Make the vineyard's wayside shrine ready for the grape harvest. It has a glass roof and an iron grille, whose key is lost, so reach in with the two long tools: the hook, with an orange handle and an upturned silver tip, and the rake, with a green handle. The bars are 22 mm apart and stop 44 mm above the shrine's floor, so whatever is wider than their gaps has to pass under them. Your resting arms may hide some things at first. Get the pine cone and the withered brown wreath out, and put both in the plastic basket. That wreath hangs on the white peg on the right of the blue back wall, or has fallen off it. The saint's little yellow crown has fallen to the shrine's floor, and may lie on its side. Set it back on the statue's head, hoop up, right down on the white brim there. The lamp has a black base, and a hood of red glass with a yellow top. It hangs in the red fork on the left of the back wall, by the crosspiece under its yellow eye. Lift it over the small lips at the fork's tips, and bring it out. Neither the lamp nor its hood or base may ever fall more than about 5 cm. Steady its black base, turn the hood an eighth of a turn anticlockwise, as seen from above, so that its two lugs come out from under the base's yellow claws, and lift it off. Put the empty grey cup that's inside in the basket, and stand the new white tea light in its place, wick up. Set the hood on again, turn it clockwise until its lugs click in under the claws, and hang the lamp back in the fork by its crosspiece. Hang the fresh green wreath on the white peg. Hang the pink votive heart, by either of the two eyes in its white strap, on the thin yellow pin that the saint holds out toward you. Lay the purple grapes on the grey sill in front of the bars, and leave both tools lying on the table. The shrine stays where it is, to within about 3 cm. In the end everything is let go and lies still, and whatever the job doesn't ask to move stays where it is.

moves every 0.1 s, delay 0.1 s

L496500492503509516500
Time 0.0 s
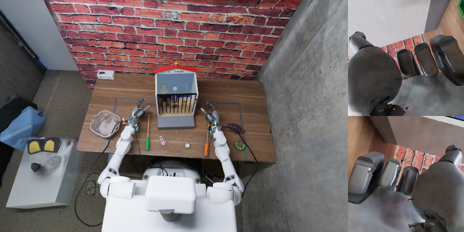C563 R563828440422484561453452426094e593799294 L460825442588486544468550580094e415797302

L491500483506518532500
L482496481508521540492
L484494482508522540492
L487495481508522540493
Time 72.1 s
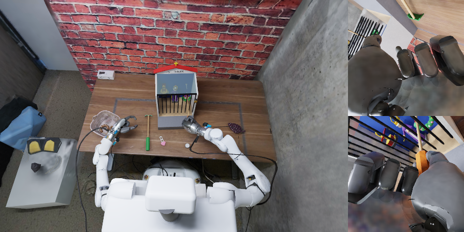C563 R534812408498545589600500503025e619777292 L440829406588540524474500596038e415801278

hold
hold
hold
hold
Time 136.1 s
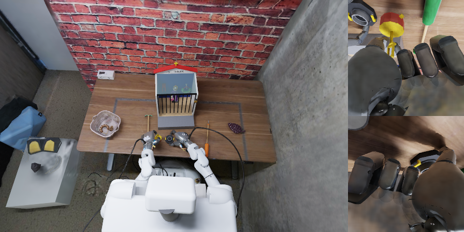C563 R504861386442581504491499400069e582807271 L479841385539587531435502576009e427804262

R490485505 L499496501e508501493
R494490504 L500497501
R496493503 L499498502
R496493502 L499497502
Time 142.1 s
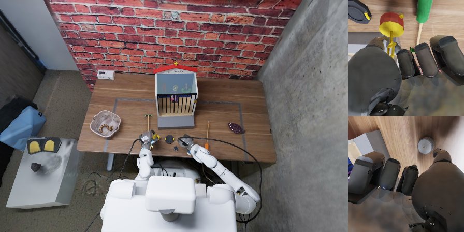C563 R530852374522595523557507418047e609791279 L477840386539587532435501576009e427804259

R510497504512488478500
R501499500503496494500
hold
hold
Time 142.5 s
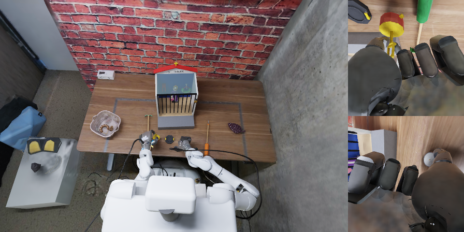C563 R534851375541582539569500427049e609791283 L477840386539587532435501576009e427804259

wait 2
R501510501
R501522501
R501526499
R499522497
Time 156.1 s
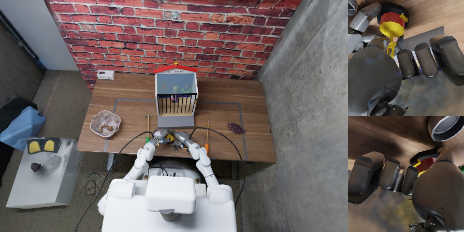C563 R504861387439579503495500400063e578807269 L502848387549587510486497599009e419803271

L499499501501520501494
L499499501501520501494
L498499501501512501494
L498499502501504501494
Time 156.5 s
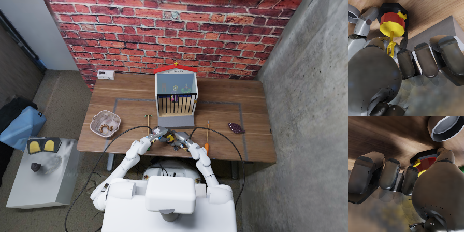C563 R504861386439579503495500400063e578807269 L502848387549587497511497599009e411799280

L499499502
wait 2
R501500500 L499499501500501500524
R501499500 L499499501500500500524
R502499500500500499518 L494489501501500501516
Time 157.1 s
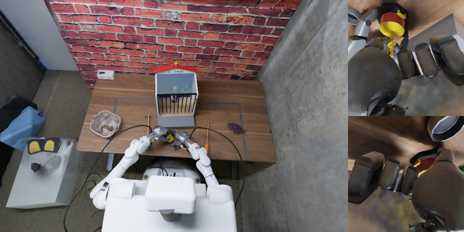C563 R504861386439579503495500400063e578807269 L502848387549587496513497599018e409798281

R502499501500500500518 L489478501
R509488501500500500510 L486471499501501502500
R515477501 L485471496501502504500
R525469504504495495500 L493478478505508518514
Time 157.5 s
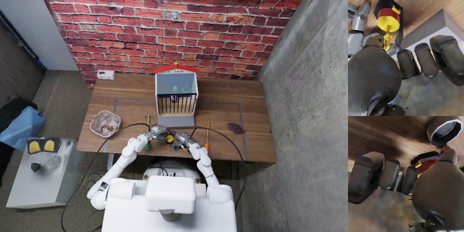C563 R506860385440580501496499400075e580807269 L498841387546588496514497599027e406796281

R530469504506490490500 L500486462508513531514
R538471504511480480495 L519497458507515531514
R544473505515472472495 L530508466506515527509
R548474506517468468489 L535519477504512521505
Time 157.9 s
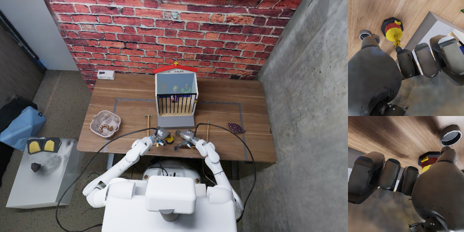C563 R519852383458591497517504402074e592802273 L496839376508600503530495595045e403793284

R548474506517468467491 L539522485503510516500
R545477503520469468493 L538526489502508515500
R543480501522469470500 L537527490502508515500
R541487496527470474495e541457490 L526516492501506508500
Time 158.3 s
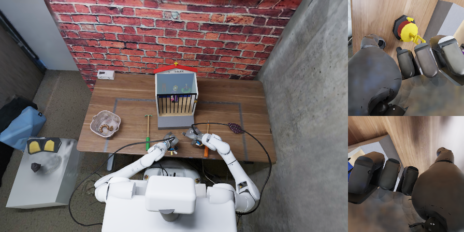C563 R539845383504599510560506420061e611788283 L507848371482598510542499591047e414799292

R541492494532471477500e540453469 L514505495500503501500
R541499486533472479500 L502499500
R538504482534473482500
R538507480534473483500
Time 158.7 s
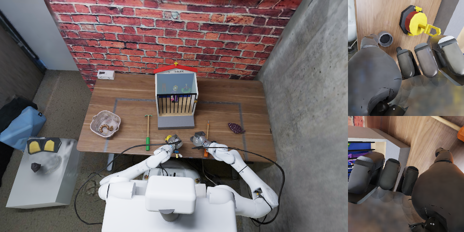C563 R554842382522583552586509449056e624772274 L511851369478597511545500589047e419801294

R539513477533473482500
R529527480521482488500e495504466
R517540485509491494500e488524481
R504523496503497499500
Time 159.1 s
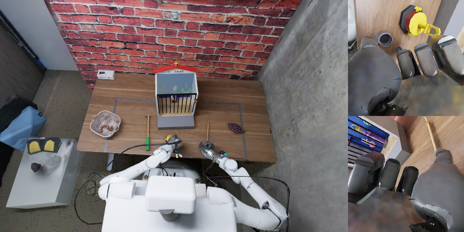C563 R569848376514546588599500485056e627763257 L511851369479597511545500589047e419801294

R499505501
R496495503
R496496502
R496496502
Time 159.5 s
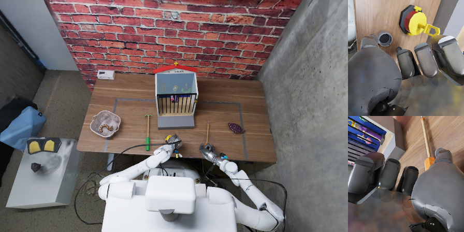C563 R571852375513544589599499486056e625767255 L511851369479597511545499589047e419801294

R496497501
R498498501
hold
hold
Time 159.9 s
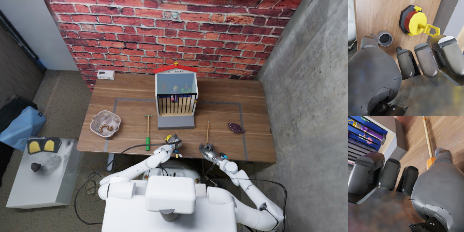C563 R570851376512544589599499487056e625767255 L511851369479597511545499589047e419801294

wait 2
R500510499 L502508501
R501521498 L504516502
R501524497 L503522501
R500519498 L504521500
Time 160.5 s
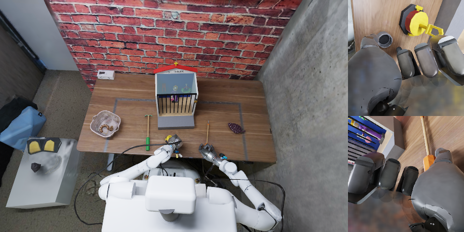C563 R570856375512544589599500487056e624770255 L512854370479597512545499589047e419801293

R500509500500500500460 L503517499
R501504500500500500460 L502513499
R500500500500500500471 L501508499499500500460
R500500500500500500478 L501504499499500501460
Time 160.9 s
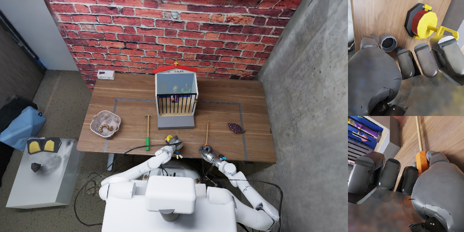C563 R570859375512544589599500486025e622772256 L513860370479597512545499589039e420802293

R500500500500500500478 L502501499500500500472
R500500500500500500478 L501501499500500500472
L501501499500500500472
hold
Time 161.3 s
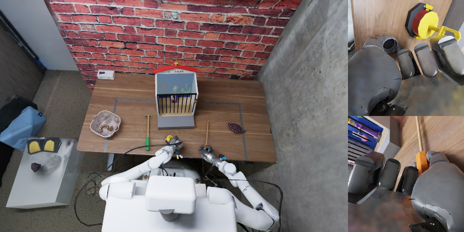C563 R570859375512544589599500486025e622773256 L513860370479597511545499589031e420802293

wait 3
L498483496
L496466493
L482456497500498498490
L467458502501496498490
L449466508502494498490
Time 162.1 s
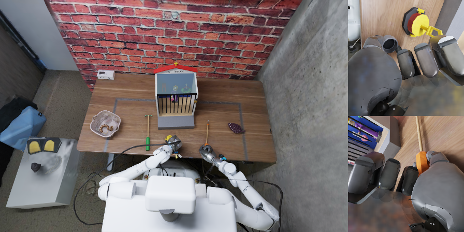C563 R570859375512544589599500486025e622773256 L509849367479597509543501590031e416800292

L443472508501493497490
L436476511501492498490
L437475512501491498490
R499481498 L437478514501491498490
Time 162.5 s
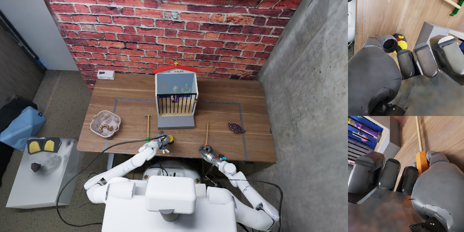C563 R570859375512544589599500486025e623771255 L488839371483598507535500594031e400790288

R497462496 L437481516502492498490
R486452490499500500490 L438486518502492499490
R477456483496501500490 L440490519501492500490
R465467473492500501490 L442494520500491499490
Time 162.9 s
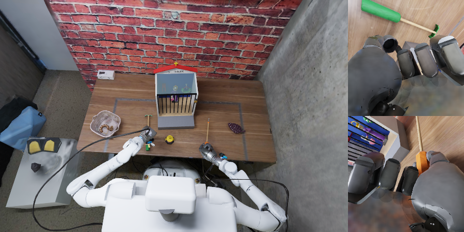C563 R567846373514546588599500485025e627763254 L467833377487599505524498597031e387775283

R459472469491500501490e501492488 L442496522500491499490
R457476467490501502490e498501490 L443497522500492498490
R457474469491502502490 L443497522501492498490
R456473471491501502490 L442496523501492498490
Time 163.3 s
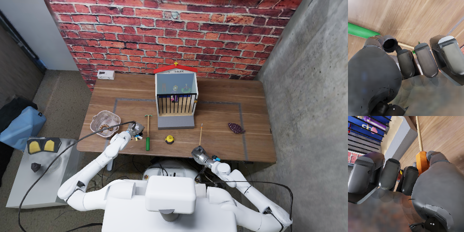C563 R551837361514559580598500482025e628759252 L446832386490599503514498599031e382767279

R455474470491500502490 L444497522500492498490
R454478470493499501490e496518517 L445496523500491498490
R454484469495498501490e493526519 L446495523500491497490
R451492469499497502490 L446495523501492497490
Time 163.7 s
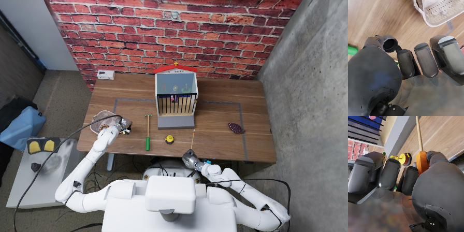C563 R534829349515568571598499481025e627763256 L426832394493600501503500600031e381765277

R451500468502495501490 L445494524501492497490
R452511465504493500490 L446495523501491497490
R452515465506492501490 L446495524501492498490
R456520471507493501490 L449503521501494498490
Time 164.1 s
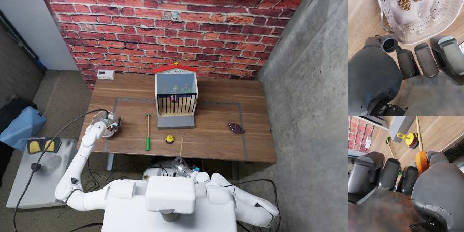C563 R517830339510564576599499487025e621775259 L405832403498600500492500600031e381765280

R460523475507494500490 L451511517501495499490
R465523485507496500490 L459523509500497499490
R467523490507496501490 L466531505
R481514495504497501490e492510506 L477534502
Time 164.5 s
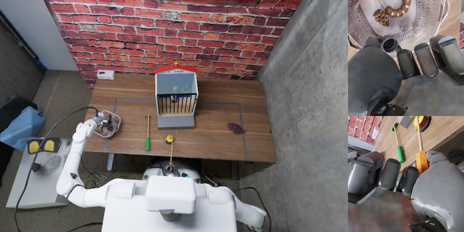C563 R502839332505555583600500494025e613785255 L388838409500600500486500599031e381765286

R493506496e500502510 L487532502
L497530502
L500530502
L502517502501500499521
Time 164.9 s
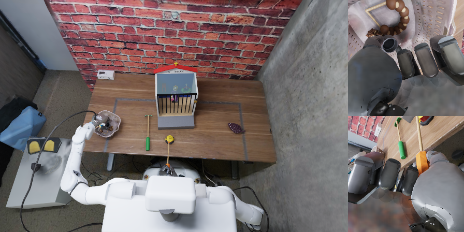C563 R498841331503554584600500496025e611788257 L383852409499600500486500599031e383768290

L502505502501500499521
L502502499499500500518
hold
L501498502
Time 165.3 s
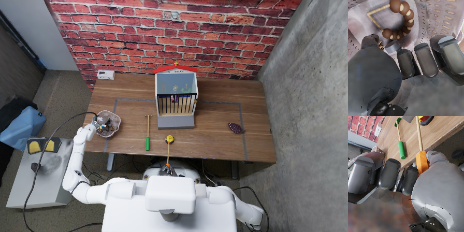C563 R498841331503554584600500496025e611788257 L383855409500600500486500599045e384770291

L502498503
L502498502
L504478500
L505458500
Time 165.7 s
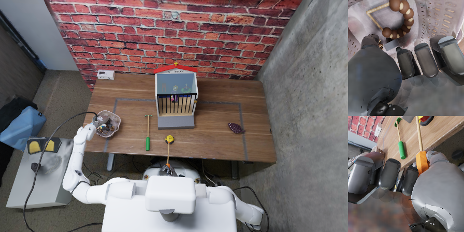C563 R499841331503554584600500496025e611788257 L384854409500600499486501599045e384769290

Re503499510 L507446501502500499500
Re503499511 L511447500502500496500
L527465498504499486500
L539478498506498477500
